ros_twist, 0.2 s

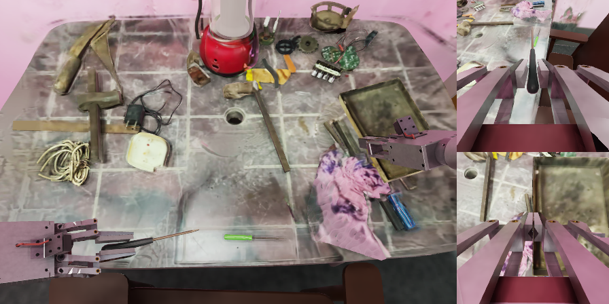R 656 -347 101, 50 16 -85, 30 -95 0, 2. L 442 132 122, 17 -73 -67, -98 -22 -1, 16. Camera 355 -44 705, 42 -1 -91, -1 -100 1

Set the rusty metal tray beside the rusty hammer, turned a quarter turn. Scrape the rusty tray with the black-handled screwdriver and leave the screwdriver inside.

right_twist: {linear: {x: -0.109, y: 0.234, z: 0.017}, angular: {x: 0.04, y: 0.00, z: 0.66}}
right_gripper: {position: 0.000}
left_twist: {linear: {x: 0.000, y: 0.000, z: 0.000}, angular: {x: 0.00, y: 0.00, z: 0.00}}
left_gripper: {position: 0.000}
